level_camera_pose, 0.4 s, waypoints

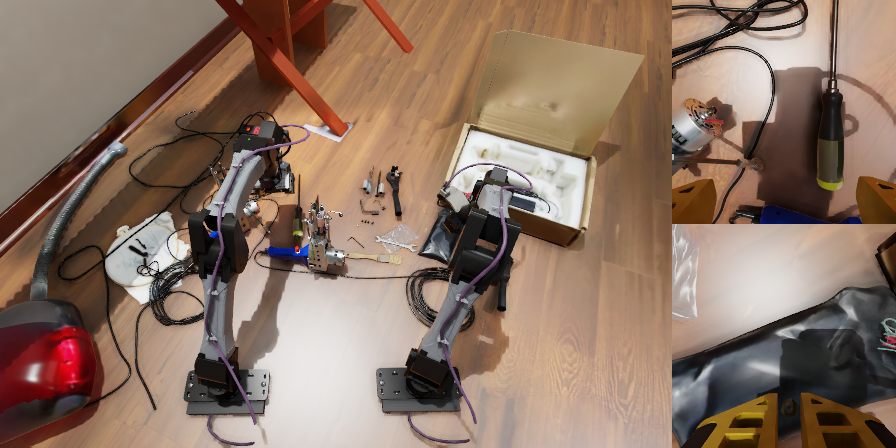R 323 919 614, -27 91 30, 77 2 63, 7. L -191 827 672, -2 96 28, 100 1 5, 65. Camera 981, -2 83 56, 100 2 0
R581730403473591530577502563007 L452707418498596528600501505065

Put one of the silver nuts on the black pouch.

R581727405473590534578500563000 L452707418499596528600500505065
